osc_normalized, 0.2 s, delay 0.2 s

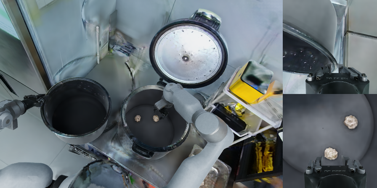R 554 -202 110, -1 2 -100, 65 76 1, 54. L 422 445 223, 78 -15 -61, 10 99 -12, 18. Camera -1 -4 1196, 53 -5 -85, 22 -96 19

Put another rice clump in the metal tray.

[-0.007, 0.003, -0.067, 0.004, 0.001, -0.003, -0.08, 0.000, 0.000, 0.000, 0.000, 0.000, 0.000, 1.00]
